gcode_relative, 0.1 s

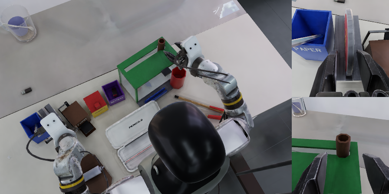R 345 -196 170, 92 22 -32, 23 -97 0, 45. L 327 248 89, 79 17 -59, 20 -98 0, 24. Camera -51 124 968, 34 -19 -92, -49 -87 0

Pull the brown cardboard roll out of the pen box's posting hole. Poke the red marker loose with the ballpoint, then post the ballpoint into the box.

T1 G91 G1 X0.0 Y0.0 Z0.0 A0.0 B0.0 C0.0 S43.8
T2 G91 G1 X-14.5 Y-2.8 Z11.5 A0.3 B-0.5 C0.0 S24.3
